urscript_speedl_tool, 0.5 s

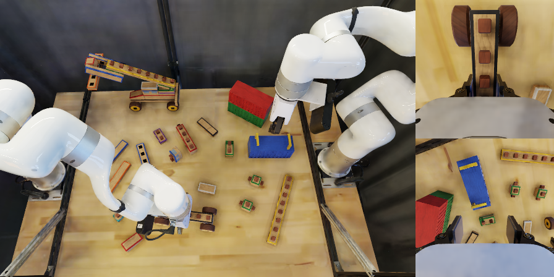R 192 706 402, 0 100 1, -28 1 -96, 63. L -94 942 167, 3 100 3, 13 -3 99, 31. Camera 988, -2 90 44, 100 2 0

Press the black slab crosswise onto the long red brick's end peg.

speedl(in_tool([-0.113, -0.030, 0.105, -0.01, 0.00, 0.23]), a=5) # right
rq_move(114) # right
speedl(in_tool([-0.001, 0.000, 0.000, 0.00, -0.01, 0.00]), a=5) # left
rq_move(114) # left
